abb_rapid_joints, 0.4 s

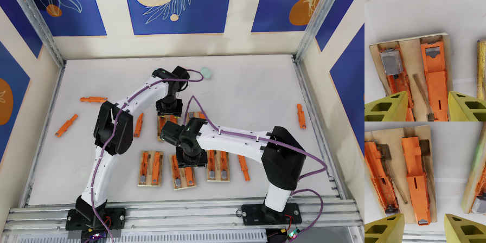R joints 60 101 75 -63 1 59, 164 -31 79, 1 1 -100, 2 -100 -1, 36. L joints -35 133 118 -71 -2 -27, 389 43 58, 8 0 -100, -11 -99 -1, 35. Camera -178 -4 954, 51 0 -86, -3 -100 -2
T_ROB_R: MoveAbsJ [59.8,101.0,75.3,-63.3,0.7,59.0], vmax, fine, tool0;
T_ROB_R: g_MoveTo 36.2;
T_ROB_L: MoveAbsJ [-34.9,133.0,117.8,-70.6,-2.4,-27.4], vmax, fine, tool0;
T_ROB_L: g_MoveTo 35.1;

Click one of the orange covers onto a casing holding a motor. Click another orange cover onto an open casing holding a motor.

T_ROB_R: MoveAbsJ [38.4,76.2,57.7,-70.9,0.8,76.2], vmax, fine, tool0;
T_ROB_R: g_MoveTo 36.3;
T_ROB_L: MoveAbsJ [-16.3,127.4,115.2,-72.9,-3.2,25.1], vmax, fine, tool0;
T_ROB_L: g_MoveTo 36.4;
